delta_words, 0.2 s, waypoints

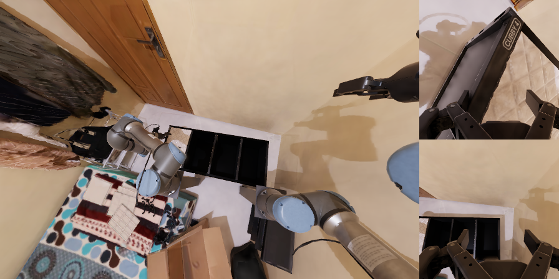R 391 322 238, 8 87 48, 98 1 -18, 88. L -622 1279 507, 40 86 31, 84 -48 26, 88. Camera 1598, -9 94 33, 100 10 0

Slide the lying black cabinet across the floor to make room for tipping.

L right 7 down 1 away 2 tipaway 0 close 1
